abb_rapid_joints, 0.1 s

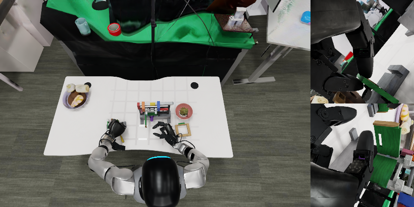R joints -19 -28 62 30 24 -34 -30, 273 4 98, 3 99 -16, 95 2 30, 23, tips -8 72 127, 1 105 125, -44 50 62. L joints -41 54 -94 33 42 19 53, 339 240 52, 55 29 -78, -45 89 2, 8, tips -13 -80 123, -11 -97 122, -52 -47 58. Camera 1 3 1077, 42 -2 -91, -8 -100 -2
T_ROB_R: MoveAbsJ [-19.1,-28.2,62.4,29.8,23.6,-33.7,-30.4], vmax, fine, tool0;
T_ROB_R: g_MoveTo 23.1;
T_ROB_R: Set_thumb [-8.2,71.8,126.9];
T_ROB_R: Set_index [0.6,104.6,125.2];
T_ROB_R: Set_middle [-43.8,50.5,62.0];
T_ROB_L: MoveAbsJ [-40.6,54.4,-94.1,33.1,41.6,19.0,53.5], vmax, fine, tool0;
T_ROB_L: g_MoveTo 7.7;
T_ROB_L: Set_thumb [-13.5,-80.2,123.0];
T_ROB_L: Set_index [-10.9,-96.6,122.2];
T_ROB_L: Set_middle [-51.6,-47.5,58.4];

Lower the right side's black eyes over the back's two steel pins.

T_ROB_R: g_MoveTo 27.5;
T_ROB_R: Set_thumb [-8.2,72.4,126.9];
T_ROB_R: Set_index [0.8,103.7,125.0];
T_ROB_L: MoveAbsJ [-41.6,58.9,-93.4,26.5,42.0,19.7,52.4], vmax, fine, tool0;
T_ROB_L: g_MoveTo 0.0;
T_ROB_L: Set_index [-10.7,-96.0,122.0];
